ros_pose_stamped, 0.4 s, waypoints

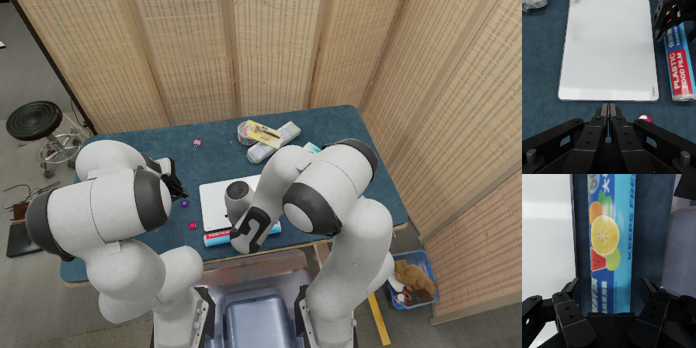R 263 43 34, 0 0 -100, -98 -20 0, 66. L 377 262 138, 9 -49 -86, -98 -19 0, 1. Camera -193 -12 1140, 55 -2 -84, -2 -100 1
right_pose: {position: {x: 0.2625, y: 0.0434, z: 0.0336}, orientation: {x: 0.773, y: -0.634, z: 0.002, w: 0.000}}
right_gripper: {position: 0.0663}
left_pose: {position: {x: 0.3773, y: 0.2623, z: 0.1385}, orientation: {x: 0.745, y: -0.614, z: 0.200, w: 0.166}}
left_gripper: {position: 0.0014}

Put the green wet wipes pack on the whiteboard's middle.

right_pose: {position: {x: 0.2707, y: 0.0358, z: 0.1016}, orientation: {x: 0.779, y: -0.628, z: 0.003, w: -0.001}}
left_pose: {position: {x: 0.3773, y: 0.2622, z: 0.1384}, orientation: {x: 0.746, y: -0.613, z: 0.199, w: 0.166}}
left_gripper: {position: 0.0000}
